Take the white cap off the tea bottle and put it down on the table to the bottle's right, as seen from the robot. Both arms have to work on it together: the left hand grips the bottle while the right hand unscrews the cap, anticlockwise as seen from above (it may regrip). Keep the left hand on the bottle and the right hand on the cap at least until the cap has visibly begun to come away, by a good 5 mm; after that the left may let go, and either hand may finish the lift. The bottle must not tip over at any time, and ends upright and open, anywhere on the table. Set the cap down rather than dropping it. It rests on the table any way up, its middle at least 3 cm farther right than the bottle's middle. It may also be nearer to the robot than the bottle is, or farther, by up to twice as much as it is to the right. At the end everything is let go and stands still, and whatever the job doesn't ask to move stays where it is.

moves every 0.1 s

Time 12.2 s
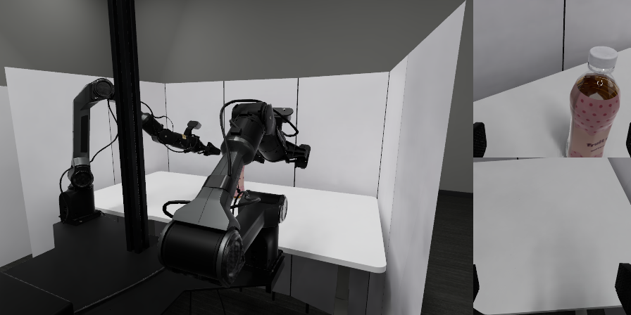C511 R531537424536551578589504455099 L476550537576532557560501420100

L543542492503506495500
L535535491502505495500
L524523492502504495500
L518515494502503496500
L511505497501501496500
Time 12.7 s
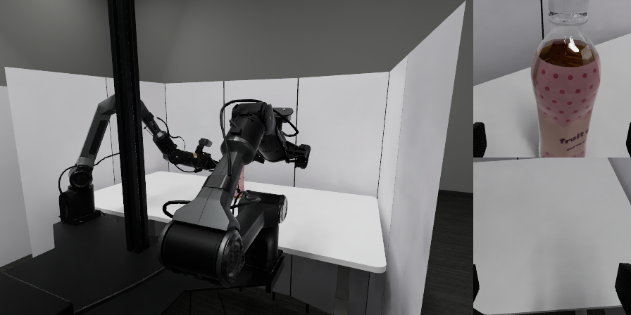C511 R531537424536551578589504455099 L487565535580529553555501416100

L507499498501501497500
L504496499
L503496499
L503496499
L503497500
